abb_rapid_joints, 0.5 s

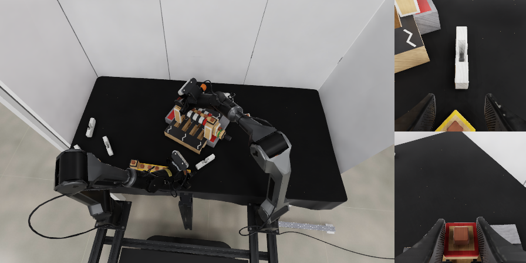R joints 31 112 -87 59 26 -73, 424 53 175, 44 73 -53, 86 -51 1, 30. L joints -73 88 -25 -44 -24 31, 161 1 53, 46 -61 -64, -80 -61 0, 47. Camera -158 -24 922, 50 0 -87, 3 -100 2
T_ROB_R: MoveAbsJ [30.5,112.0,-86.7,59.3,26.4,-73.1], vmax, fine, tool0;
T_ROB_R: g_MoveTo 30.4;
T_ROB_L: MoveAbsJ [-72.8,88.1,-25.1,-44.0,-23.6,30.8], vmax, fine, tool0;
T_ROB_L: g_MoveTo 47.0;

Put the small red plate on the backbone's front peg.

T_ROB_R: MoveAbsJ [30.6,113.1,-85.4,59.9,26.0,-73.7], vmax, fine, tool0;
T_ROB_R: g_MoveTo 0.0;
T_ROB_L: g_MoveTo 46.4;
